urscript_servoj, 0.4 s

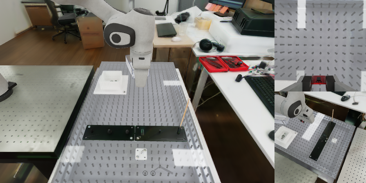R joints 11 50 3 -81 -1 129 44, 699 171 110, -4 1 -100, 25 -97 -2, 19. Camera 829 -373 504, -19 75 -63, 97 25 0
servoj([0.1990, 0.8682, 0.0484, -1.4147, -0.0178, 2.2465, 0.7714])
rq_move(193)

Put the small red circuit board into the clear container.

servoj([0.3162, 0.8549, 0.0340, -1.4413, -0.0366, 2.2842, 0.9090])
rq_move(216)
